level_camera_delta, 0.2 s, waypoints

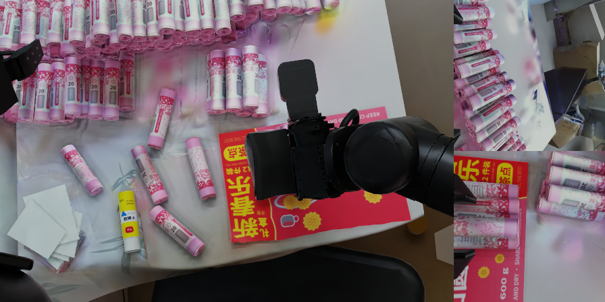R -105 781 177, -24 94 23, 97 21 14, 50. L -508 593 355, 27 58 77, 95 0 -33, 105. Camera 852, -26 94 23, 96 27 0

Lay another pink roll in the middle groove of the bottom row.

R532493505501500499499
